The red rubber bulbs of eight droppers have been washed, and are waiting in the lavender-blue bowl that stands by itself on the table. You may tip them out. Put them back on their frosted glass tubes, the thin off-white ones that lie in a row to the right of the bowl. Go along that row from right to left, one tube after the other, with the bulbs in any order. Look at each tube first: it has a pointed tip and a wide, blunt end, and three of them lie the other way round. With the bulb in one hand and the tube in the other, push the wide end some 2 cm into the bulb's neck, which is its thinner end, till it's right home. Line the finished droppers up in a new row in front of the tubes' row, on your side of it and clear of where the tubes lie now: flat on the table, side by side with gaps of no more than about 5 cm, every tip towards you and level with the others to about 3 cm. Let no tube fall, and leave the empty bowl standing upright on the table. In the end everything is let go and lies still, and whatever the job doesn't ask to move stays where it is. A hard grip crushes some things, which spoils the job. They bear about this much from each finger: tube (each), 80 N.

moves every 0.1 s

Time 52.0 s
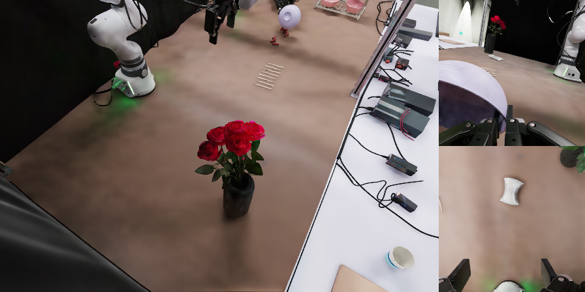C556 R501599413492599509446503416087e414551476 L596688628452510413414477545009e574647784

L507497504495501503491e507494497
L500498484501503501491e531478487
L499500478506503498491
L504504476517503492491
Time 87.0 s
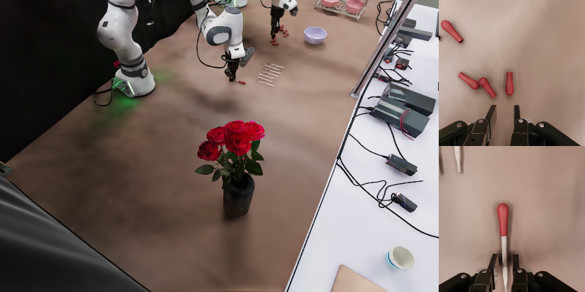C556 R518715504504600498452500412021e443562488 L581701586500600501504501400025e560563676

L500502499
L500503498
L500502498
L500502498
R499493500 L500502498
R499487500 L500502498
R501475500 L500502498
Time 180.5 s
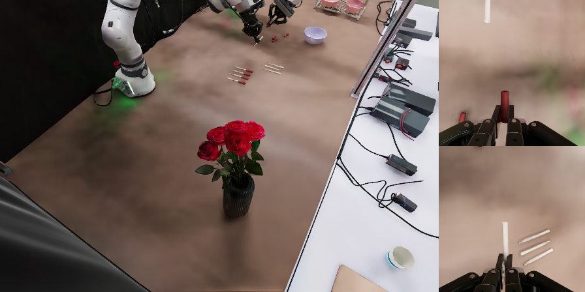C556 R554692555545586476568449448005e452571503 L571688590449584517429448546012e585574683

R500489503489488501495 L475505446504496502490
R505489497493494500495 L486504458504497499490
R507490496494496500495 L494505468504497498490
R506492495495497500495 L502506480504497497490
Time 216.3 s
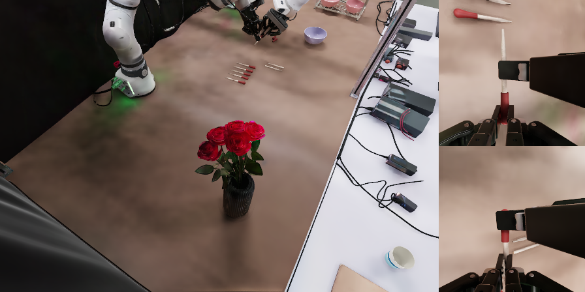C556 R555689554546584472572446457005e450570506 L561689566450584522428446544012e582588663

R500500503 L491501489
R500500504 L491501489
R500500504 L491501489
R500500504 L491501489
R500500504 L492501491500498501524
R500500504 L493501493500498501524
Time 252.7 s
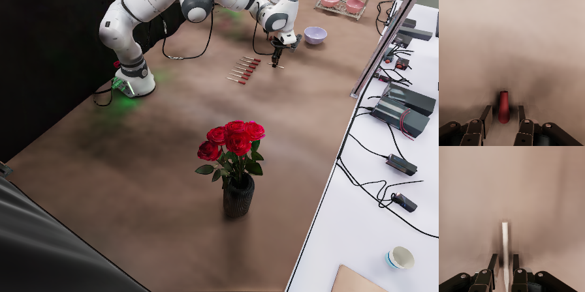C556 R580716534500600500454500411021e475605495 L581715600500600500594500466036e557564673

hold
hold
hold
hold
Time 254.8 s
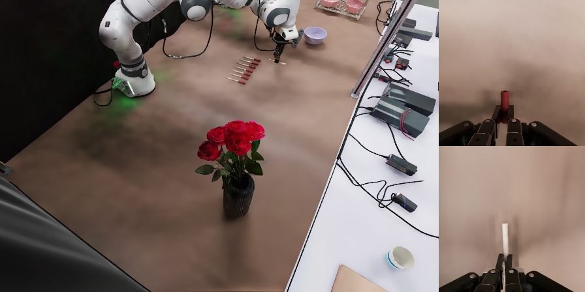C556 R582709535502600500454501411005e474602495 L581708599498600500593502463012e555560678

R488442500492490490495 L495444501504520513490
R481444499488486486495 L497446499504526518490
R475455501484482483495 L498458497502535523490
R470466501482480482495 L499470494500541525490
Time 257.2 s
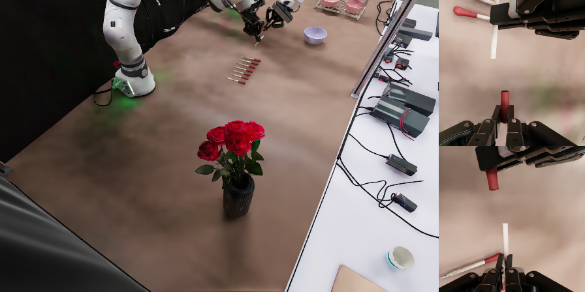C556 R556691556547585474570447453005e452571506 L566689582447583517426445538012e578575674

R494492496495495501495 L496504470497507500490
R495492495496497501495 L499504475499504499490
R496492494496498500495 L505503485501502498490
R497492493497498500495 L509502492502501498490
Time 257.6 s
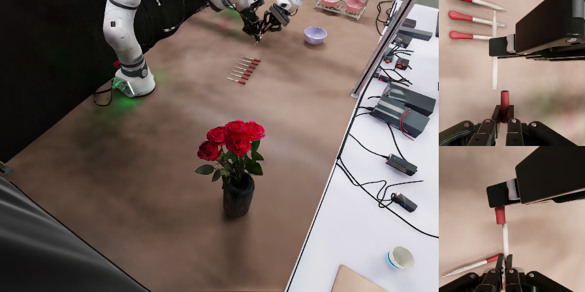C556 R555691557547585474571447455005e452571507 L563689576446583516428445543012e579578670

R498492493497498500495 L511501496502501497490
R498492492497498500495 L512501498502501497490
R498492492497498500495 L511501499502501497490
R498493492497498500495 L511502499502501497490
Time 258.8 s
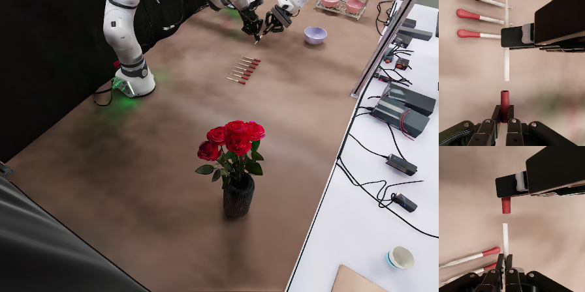C556 R555689555547584472573445459005e450569507 L566690575448583518428445542012e581581669

hold
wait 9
L499500500
L499500498
L498499496
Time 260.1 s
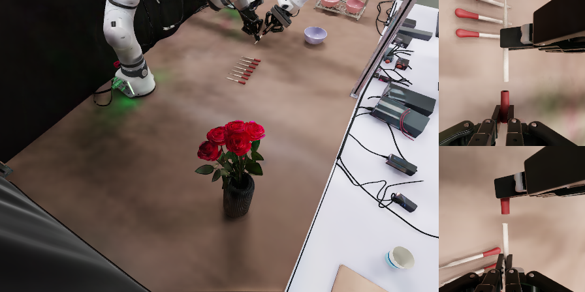C556 R555689555547584472573445458005e450569507 L565690575448583518428445542012e581581669

L496499493501501499490
L495500492
L495500490
L497500490
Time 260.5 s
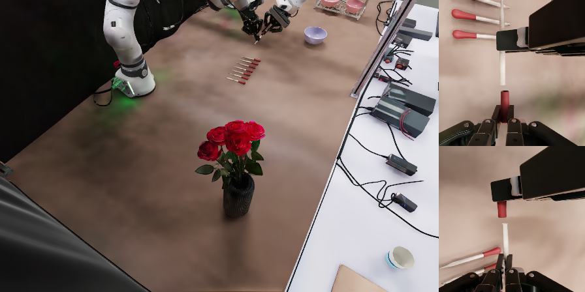C556 R554689555547584472572445458005e450569507 L564690575448583519428445542012e581581669

L500500491
L502500492
L503500493
L502501493
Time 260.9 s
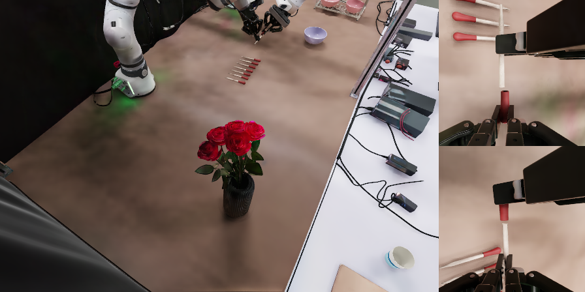C556 R554689555547584472572445458005e450569507 L564689574449584520427446542012e580581668

L501503494
L500505496
L499505497
L499503499
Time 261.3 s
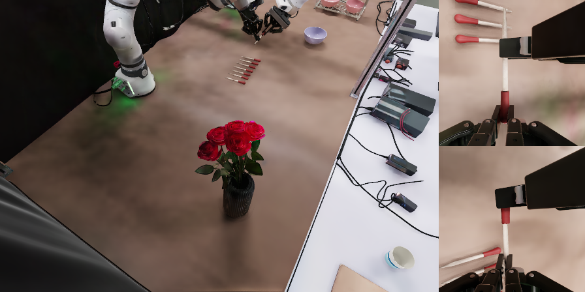C556 R554689555547584472572445458005e450569507 L564690572449583520428445542012e580582667

hold
hold
L501498501
L500498501
L500498501
L500498501
L500498501
L500498501
L500498501
L500498501
L500498501
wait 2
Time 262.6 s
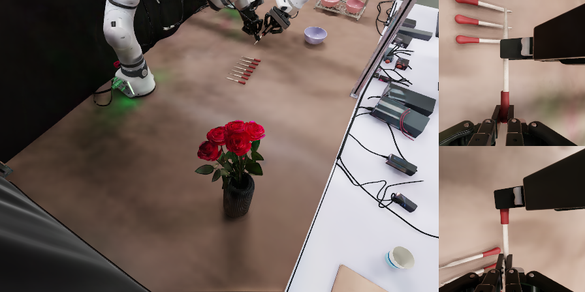C556 R555689555547584472572445458005e450569507 L564690572448583520428445542012e581583667

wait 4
L499501500
L498501500
L498501499
L497501497
L496501496
L495501493
L494501491
L492501488
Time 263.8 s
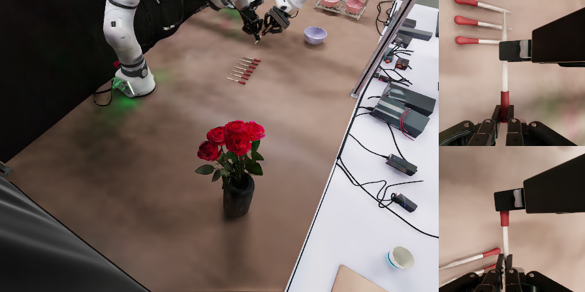C556 R555689555547584473572445458005e450569507 L563689572449584520428445542012e580583667

L491501485
L490501481
R500502499 L489501478
R501502499 L488502477
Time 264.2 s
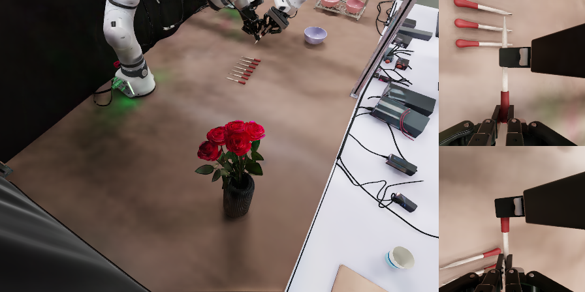C556 R555689555547584473572445458005e450569507 L562689570450584520427447542012e579583666

R500502499 L487502476
R500502499 L488502477
R500502499 L489502479
R500502499 L490502481
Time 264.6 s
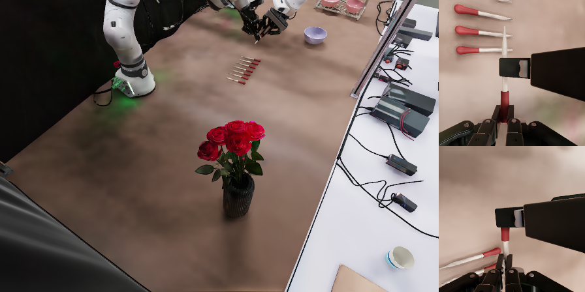C556 R555689555547584472572445458005e450569507 L561689568451584520427447542012e579585664

L491501483
L491501484499499503490
L491501485
L491501485
L491501485
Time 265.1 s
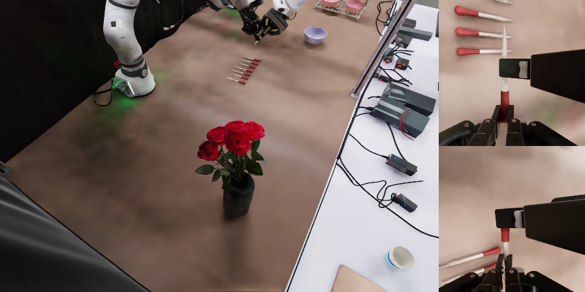C556 R554689554547584472572446458005e450569507 L561690567450584521427446542012e579585663

L492501486
R501500502 L492500487
R502499503 L493499487
R502499503 L493499488
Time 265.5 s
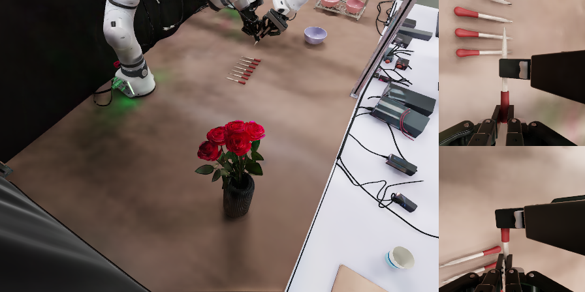C556 R554690554547584472573446458005e450569507 L561690567450584521427446542012e579586663

R502499503 L494499490499499502533
R502499503 L496499492499499502533
R502499503 L503498504499499502533
R502499502 L512498517499499502521
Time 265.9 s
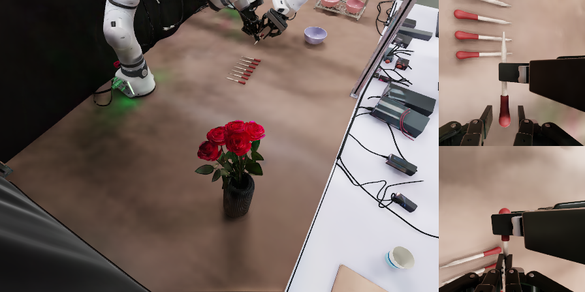C556 R554690555547584473573446458005e450569506 L560689566450584520427446543041e579585663

R501499502502503500495 L522498533500499502510
R501499502504505500495 L529497546
R499500503511516501495 L533496558499499499500
R497501503518526501495 L534495565499498497500
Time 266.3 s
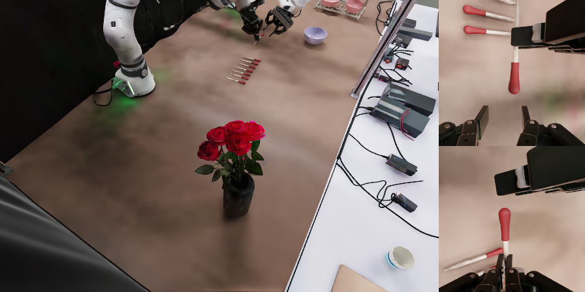C556 R554690555544586474569449449005e450569506 L570690576450584521426446540045e581581669

R496502504525539502495 L533495566499495493500
R495503504530549503495 L531496565499494490500
R495507505530556505495 L530496565498492487500
R495512505530559507495 L530496565498491485500
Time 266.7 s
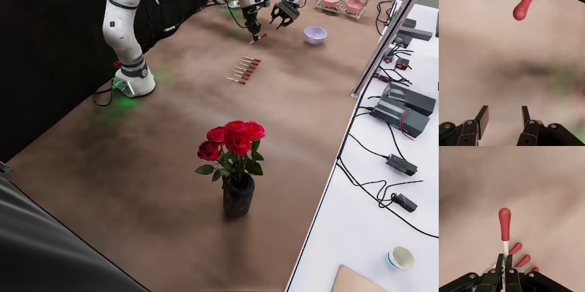C556 R552690557530594482535472411005e451570505 L581689592458589518418455535045e578570681

R494521506526561509495 L531490567498490485500
R494528507524563511495 L533483568498490484500
R494535507519557512495 L535475568498489484500
R495540507514551512495 L536469568497489483500
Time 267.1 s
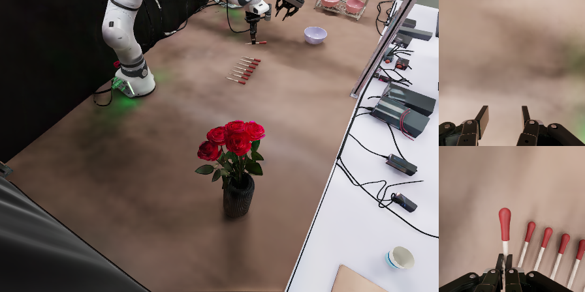C556 R549698558513599494478496402005e455574503 L592685609471595515409468526045e565559691

R497541504509536510495 L533465562496490485500
R498540503505525507495 L530464556496491486500
R500534501503514505495 L522467544497494489500
R501528502501509502495 L515471532497496492500
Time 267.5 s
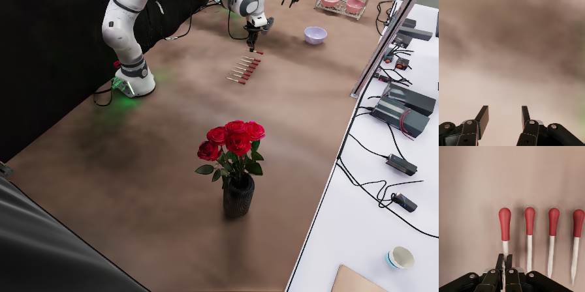C556 R548710559504600497456499410005e461581504 L600675623483598512403481518045e548551698

R502520502501505501495 L507481519497498496500
R502514502500504500495 L502489512497499499500
R502508501500503500495 L500495508497500501500
R502504501 L500498507497500502500
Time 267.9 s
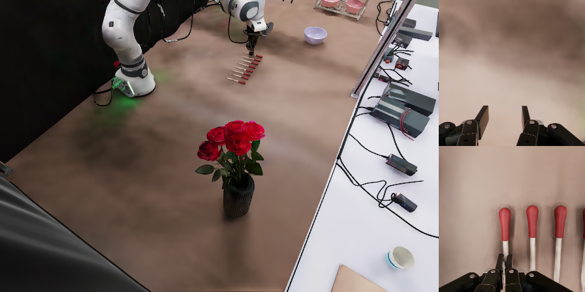C556 R548715559503600498454500411005e463584504 L602671626487598512402485516045e541550700

R502502500 L500499506497500502500
R502501500 L500498506497500502500
R502501500499502499516 L501498505497500502500
R502501500499502499516 L501498506
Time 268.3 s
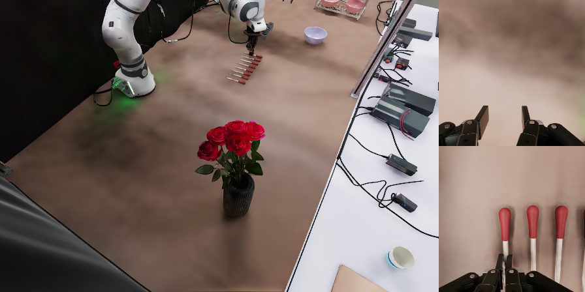C556 R548715559503600498454500411010e464584504 L601671626485598510403483516045e541550700

R502501500499502499516 L501498505
R502501500499502500505 L500498503
hold
hold
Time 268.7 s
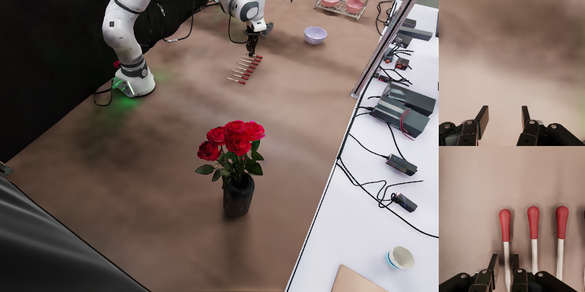C556 R549716559504600498453500412021e463584505 L602670628485598509403484516045e539550701

hold
L500501498
L500502497
R498499499 L500502497
R498499499 L500502497
R498499500 L500502497
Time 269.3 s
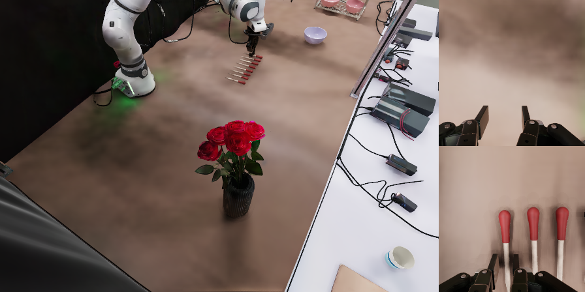C556 R549716559504600497452499412021e464585505 L602670628485598509403484516045e539550701

L500502498
R499493500 L500502498
R499486500 L499502498
R498470499 L499502498
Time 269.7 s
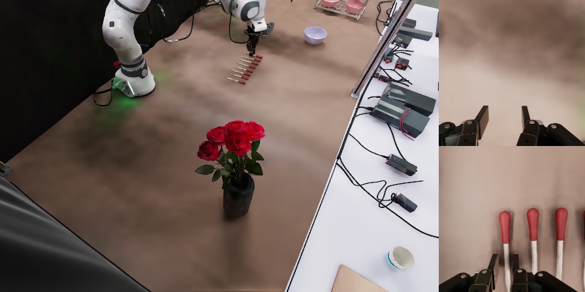C556 R549715559503600497452499412021e463584505 L602670628485599509403484517045e539550701

R495454498 L500502498
R485439485
R475430472501499501500
R461429455502498502500
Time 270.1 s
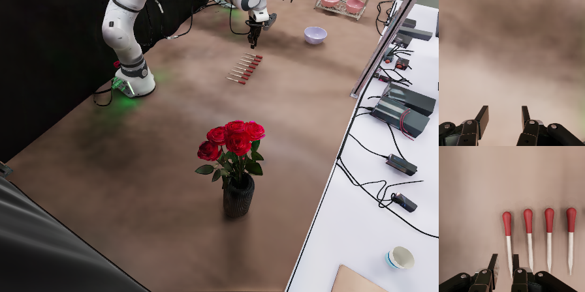C556 R549700558503600498450500413021e458577503 L601671627485598509403484517045e539550700

R450433442501497502500
R443448436501497502500
R440461435500497502500 L501498500
R447478446500497501500 L501498500
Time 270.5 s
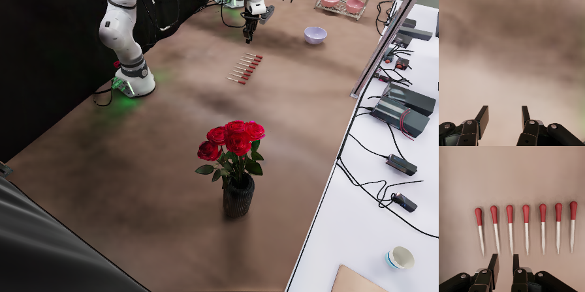C556 R539685542500600500450500414021e444563496 L601671627485598509403483517045e540550700

R455490458499497501500 L501498500
R468497474500497500500 L501498500
R479500487500496499500 L501498500
R487500493501496498500
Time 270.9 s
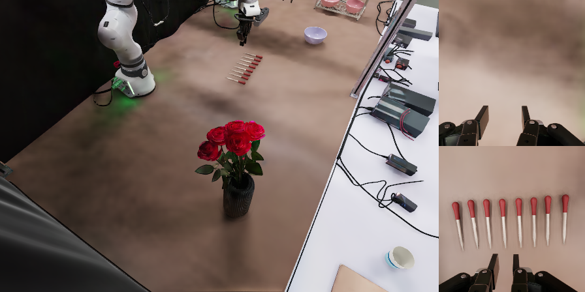C556 R531683535498600499450498413021e437558494 L602671627485598509403484517045e540550700

R491500495501497498500
R492499494501497498500
R492498494501497498500
R492498494
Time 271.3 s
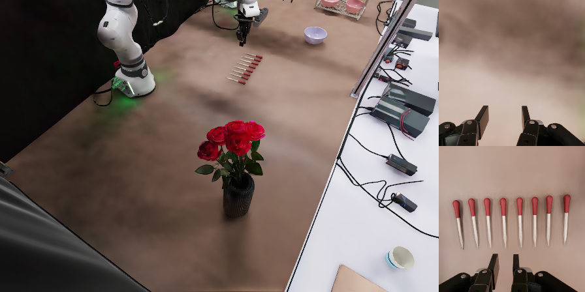C556 R531684535499600500451500413021e436558494 L602671627485598509403484517045e540550700

R493498495
R495498497
R497499499
hold
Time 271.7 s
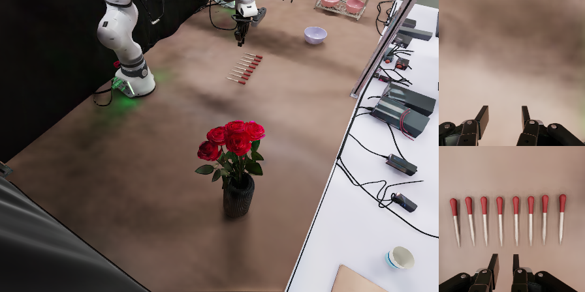C556 R529683534500600500452500412021e433557494 L602671627485598509403484517045e540550700

R502501501
R502501501
R503501501
R503501501
R503501501
R503501501
R502501501
R502501502
R502501502
R502501502
R502501502
R502501502
R502501501
R502502501
R501502501
R501502501
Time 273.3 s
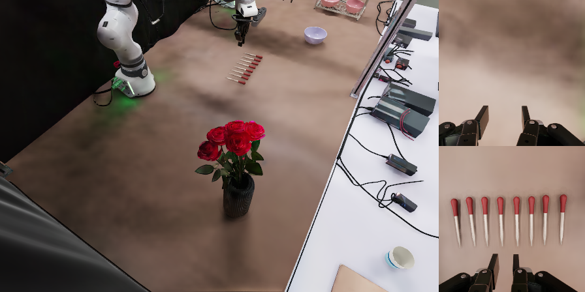C556 R529683534500600500452500412021e433557494 L602671627485598509403483516045e540550700

hold
hold
hold
hold
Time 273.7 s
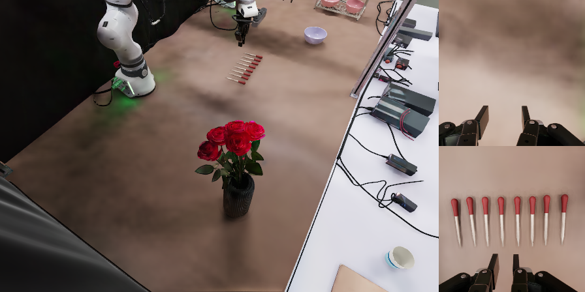C556 R529683534500600500452500412021e434557493 L602671627485598509403483516045e540550700

hold
hold
hold
hold
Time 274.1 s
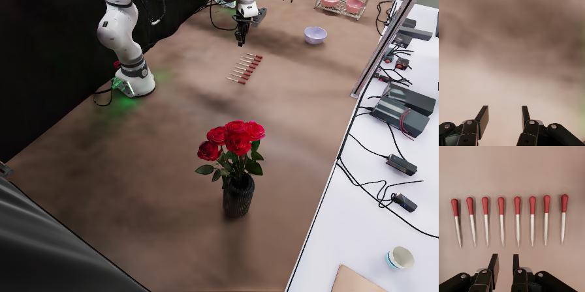C556 R529683534500600500452500412021e434557493 L602671627485598509403484517045e540550700

hold
hold
hold
hold
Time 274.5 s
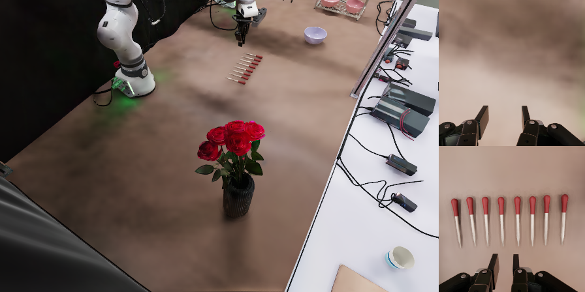C556 R529683534500600500452500412021e434557494 L602671627485598509403484517045e540550700

hold
hold
hold
hold
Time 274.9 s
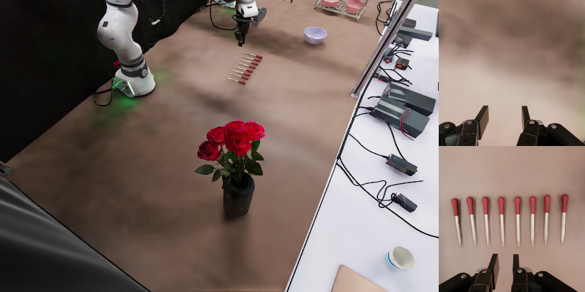C556 R529683534500600500452500412021e434557494 L602671627485598509403484517045e540550700

done
